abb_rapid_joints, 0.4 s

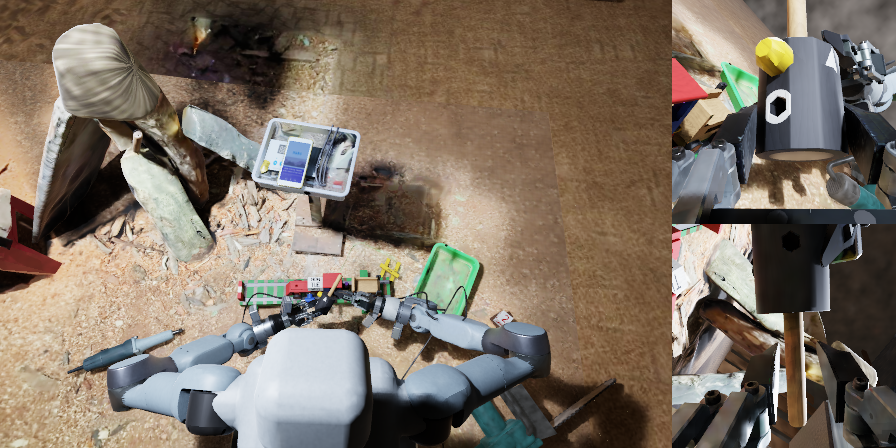R joints -21 33 -73 90 -74 -12 50, 328 -28 289, 27 96 -2, -48 15 87, 26. L joints 58 -36 36 -92 -78 -22 40, 293 17 259, 40 -91 -2, -65 -30 70, 50. Camera 25 -30 1568, 40 1 -92, 3 -100 0
T_ROB_R: MoveAbsJ [-21.5,33.4,-73.0,90.0,-74.4,-12.1,49.8], vmax, fine, tool0;
T_ROB_R: g_MoveTo 26.3;
T_ROB_L: MoveAbsJ [58.4,-36.2,36.3,-91.6,-78.5,-22.1,40.1], vmax, fine, tool0;
T_ROB_L: g_MoveTo 50.0;

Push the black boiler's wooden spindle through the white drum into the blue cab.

T_ROB_R: MoveAbsJ [-21.7,32.0,-73.3,89.7,-74.5,-11.7,51.3], vmax, fine, tool0;
T_ROB_R: g_MoveTo 26.6;
T_ROB_L: g_MoveTo 8.2;
